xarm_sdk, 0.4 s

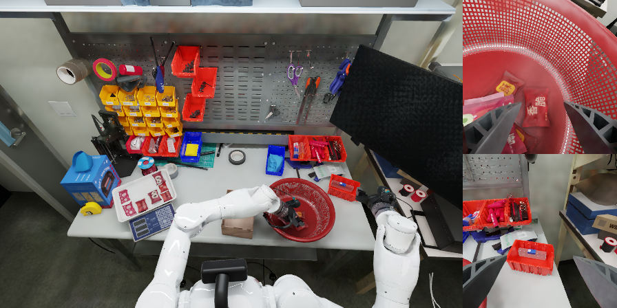R 397 -638 260, 84 -28 -47, -32 -95 0, 77. L 368 -362 67, -1 -67 -74, -92 -29 27, 50. Camera -126 -18 1120, 67 -3 -74, -6 -100 -2
right.set_servo_cartesian([396.9, -638.5, 260.2, -179.8, -61.8, -18.6])
right.set_gripper_position(850)
left.set_servo_cartesian([367.8, -361.9, 66.7, 160.3, -38.0, -60.3])
left.set_gripper_position(552)

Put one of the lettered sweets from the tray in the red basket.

right.set_servo_cartesian([396.9, -638.6, 260.3, -179.8, -61.8, -18.8])
left.set_servo_cartesian([376.0, -287.8, 146.3, 161.8, -37.5, -54.7])
left.set_gripper_position(555)
